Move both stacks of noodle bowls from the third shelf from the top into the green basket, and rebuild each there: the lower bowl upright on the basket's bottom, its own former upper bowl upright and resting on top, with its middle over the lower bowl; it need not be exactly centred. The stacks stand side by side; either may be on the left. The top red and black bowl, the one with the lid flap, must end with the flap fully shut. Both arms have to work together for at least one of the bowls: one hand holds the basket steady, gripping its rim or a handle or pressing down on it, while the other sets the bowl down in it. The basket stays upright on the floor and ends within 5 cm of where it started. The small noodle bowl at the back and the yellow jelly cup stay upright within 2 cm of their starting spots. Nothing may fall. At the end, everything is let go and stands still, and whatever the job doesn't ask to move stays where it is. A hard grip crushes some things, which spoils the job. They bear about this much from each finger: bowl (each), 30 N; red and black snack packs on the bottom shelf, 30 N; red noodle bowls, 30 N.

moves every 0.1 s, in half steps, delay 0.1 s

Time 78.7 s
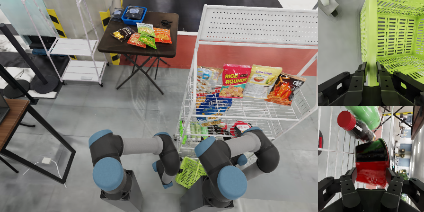C556 R647850417482531593493405531055 L553919350533593483583463458017

R502506501503500503508
R502506501504500501507
R500504500
hold
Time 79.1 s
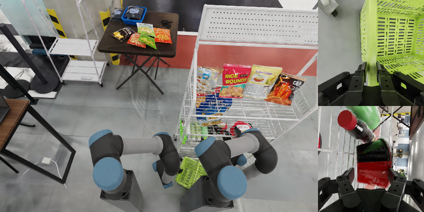C556 R647851417482529594494404529062 L553919350533593483583463458017

hold
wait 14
R502502501502500501507
R499502502502500501507
R499502502502500501506
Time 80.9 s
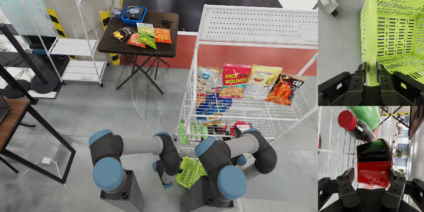C556 R647851417482529594494404528066 L553919350533593483583463458017

hold
R502500501503502500500
R502500501504502501500
R502500501509502502500
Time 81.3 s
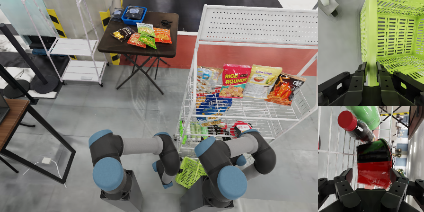C556 R647851417482528594495404527069 L553919350533593483583463458017

R500500503510500503500
R500500503512500502500
R500500503510500500500
R502500501510502500500
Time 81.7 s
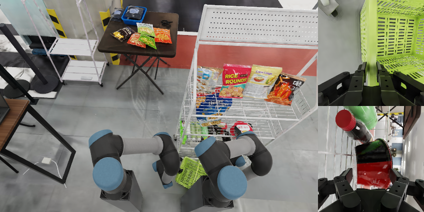C556 R647851418482522596496402522069 L553919350533593483583463458017

R502500501509502502500
R502500501510502503500
R502500501506500502500
hold
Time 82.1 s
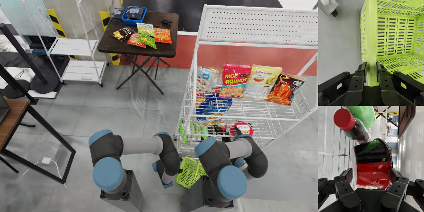C556 R647852418482516597497401516069 L553919350533593483583463458017

hold
R504498501
R504498501
hold
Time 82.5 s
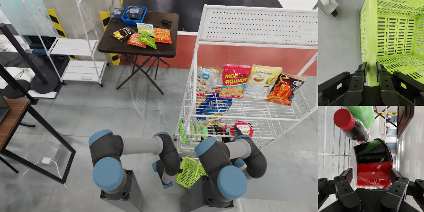C556 R647852419482516597498401516069 L553919350533593483583463458017

hold
hold
R500498500504500501500
R499496502507500501500
R499496502507500501500
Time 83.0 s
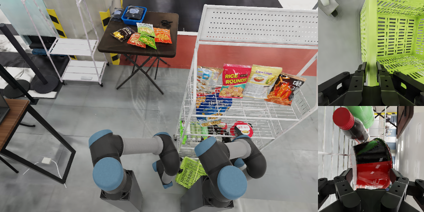C556 R647851419482514597498401514069 L553919350533593483583463458017

R499498502
R499498502504500501500
R497496503
R497496503504500501500
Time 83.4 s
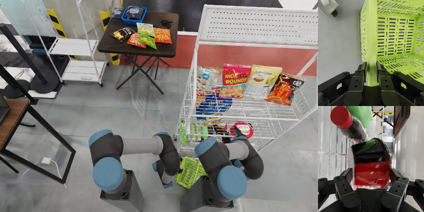C556 R647851419482511598498401511069 L553919350533593483583463458017

R497496503
R499494502
R497494500
R499494504
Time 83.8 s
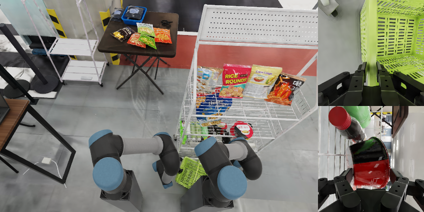C556 R647850419482510598499401510069 L553919350533593483583463458017

R501494506
R502492507498500499500
R501492506
R502492507496500499506
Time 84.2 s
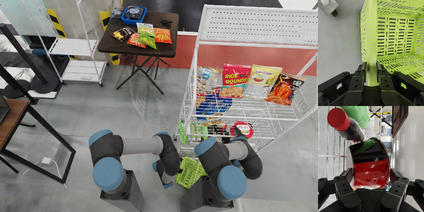C556 R646850419483511598499401510069 L553919350533593483583463458017

R504492508497500497506
R504492508497500497505
R504492508497500497500
R502492507497498497505
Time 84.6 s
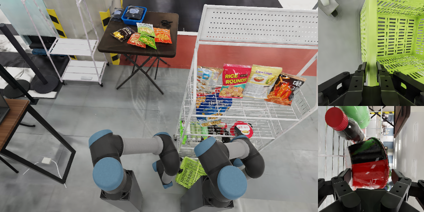C556 R646849420483513598498401513075 L553919350533593483583463458017

R502492510497498497505
R502492510498498499505
R502492510497500500500
R502492507
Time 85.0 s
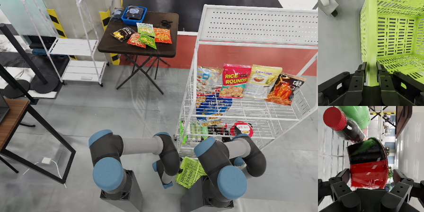C556 R646849421482515597498401515080 L553919350533593483583463458017

R503496505497500497505
R503498505494500498505
R503500505493500496505
R502500507494500498500
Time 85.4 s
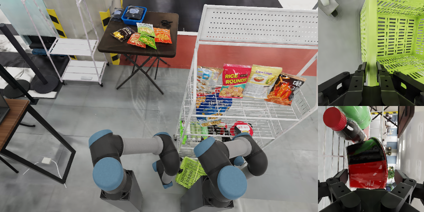C556 R646849421483518597498402517085 L553919350533593483583463458017

R503500505494498498500
R502500507494498498500
R503500505493500496500
R503500505494500498500
